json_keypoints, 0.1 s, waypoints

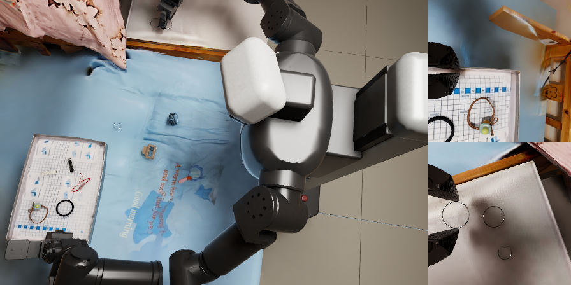R 469 -521 166, 24 -9 -97, -34 -94 0, 44. L 648 410 275, 64 4 -77, 9 -100 2, 3. Camera 137 279 1263, 4 -26 -96, -99 -16 0
{"right": {"points": [440.1, -510.8, 282.3, 480.2, -490.8, 166.4, 458.5, -551.5, 166.4]}, "left": {"points": [570.7, 405.2, 367.2, 648.8, 398.5, 275.6, 646.7, 421.6, 275.1]}}

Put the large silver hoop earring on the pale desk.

{"right": {"points": [438.0, -535.6, 264.6, 476.6, -517.4, 148.3, 456.0, -575.3, 148.6]}, "left": {"points": [570.2, 406.3, 366.9, 648.7, 399.9, 275.8, 647.1, 419.8, 275.2]}}
